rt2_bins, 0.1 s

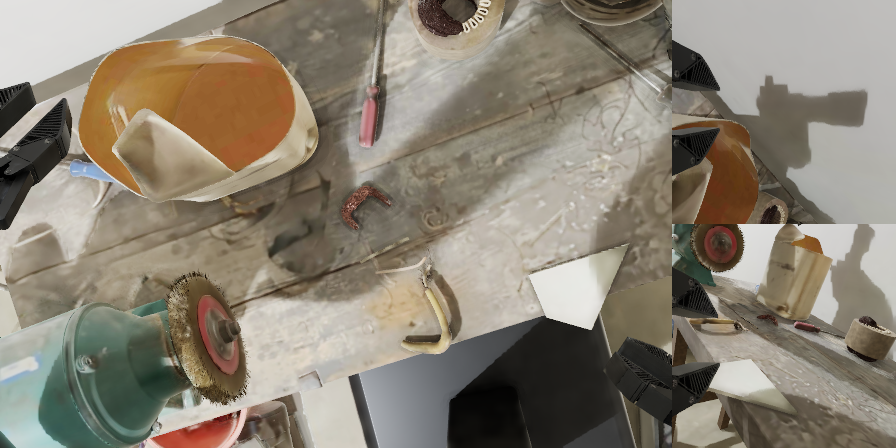R 71 -190 73, 67 66 -33, 4 -47 -88, 41. L 453 271 288, 59 -46 -67, -61 -79 0, 34. Camera 290 -71 850, 0 19 -98, -25 -95 -18

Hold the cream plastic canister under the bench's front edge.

0 128 128 128 128 128 128 156 128 128 128 128 128 128 172
